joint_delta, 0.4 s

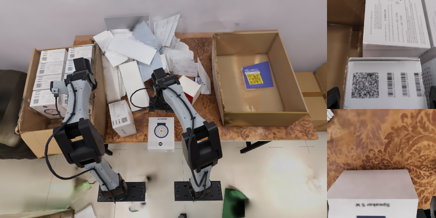R joints 21 110 92 -69 -2 25, 347 -28 120, 4 6 -100, -5 -100 -6, 97. L joints 15 113 97 -55 -46 -78, 393 400 180, 4 75 -66, 98 11 18, 85. Camera 15 -30 881, 41 1 -91, -1 -100 -1

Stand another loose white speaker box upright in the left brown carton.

R367307267603348409501 L466400490430596632499
